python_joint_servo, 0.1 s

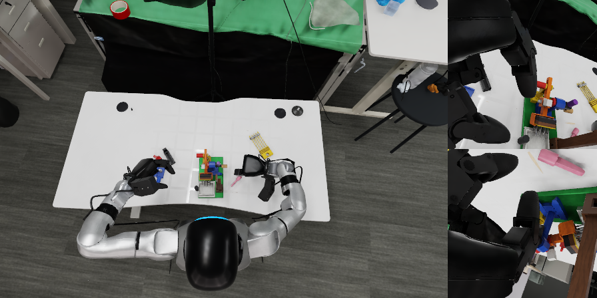R joints -38 -50 42 32 -78 -62 -45, 272 -123 75, 18 19 -97, -6 98 18, 27, tips 4 68 133, 2 103 128, -42 45 65. L joints 8 103 -21 -18 -41 -20 1, 218 166 223, -20 -60 -78, -90 42 -9, 40, tips 12 -60 128, 11 -109 133, -36 -43 61. Camera -3 -33 1091, 36 0 -93, -2 -100 0
right.servo_j([-0.656, -0.869, 0.731, 0.561, -1.367, -1.081, -0.782])
right.gripper.move(0.027)
right.move_thumb(0.004, 0.068, 0.133)
right.move_index(0.002, 0.103, 0.128)
right.move_middle(-0.042, 0.045, 0.065)
left.servo_j([0.141, 1.794, -0.365, -0.321, -0.720, -0.356, 0.010])
left.gripper.move(0.040)
left.move_thumb(0.012, -0.060, 0.128)
left.move_index(0.011, -0.109, 0.133)
left.move_middle(-0.036, -0.043, 0.061)

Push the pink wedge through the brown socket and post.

right.servo_j([-0.635, -0.785, 0.679, 0.735, -1.107, -1.121, -0.518])
right.gripper.move(0.034)
left.servo_j([0.359, 1.931, -0.441, -0.262, -0.859, -0.577, 0.228])
left.gripper.move(0.047)
left.move_index(0.011, -0.108, 0.133)
left.move_middle(-0.036, -0.043, 0.060)
